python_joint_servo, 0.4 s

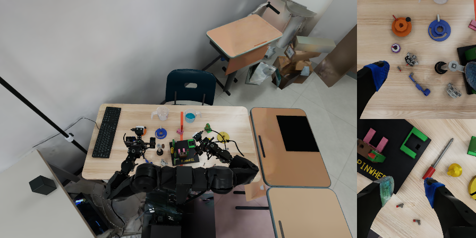R joints 29 52 -59 111 43 -10 -53, 279 -108 159, 43 25 -87, 68 -72 13, 37. L joints 18 -48 -14 133 -46 22 68, 269 231 260, 67 -1 -74, -1 -100 0, 92. Camera -172 31 1268, 50 0 -87, 3 -100 2
right.servo_j([0.498, 0.909, -1.033, 1.941, 0.758, -0.173, -0.930])
right.gripper.move(0.037)
left.servo_j([0.312, -0.846, -0.247, 2.324, -0.800, 0.386, 1.186])
left.gripper.move(0.092)

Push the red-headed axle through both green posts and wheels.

right.servo_j([0.341, 0.965, -0.953, 1.981, 0.794, -0.433, -0.775])
right.gripper.move(0.038)
